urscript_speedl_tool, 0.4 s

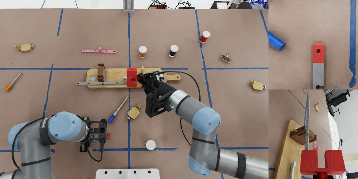R 38 642 292, -61 43 67, 0 -84 54, 18. L -185 798 81, 0 100 0, 2 0 -100, 40. Camera 813, 1 94 35, 100 -2 0

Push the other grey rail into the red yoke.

speedl(in_tool([0.000, 0.000, 0.000, 0.00, 0.00, 0.00]), a=5) # right
rq_move(255) # right
speedl(in_tool([0.001, 0.000, -0.001, 0.00, 0.00, 0.00]), a=5) # left
rq_move(151) # left
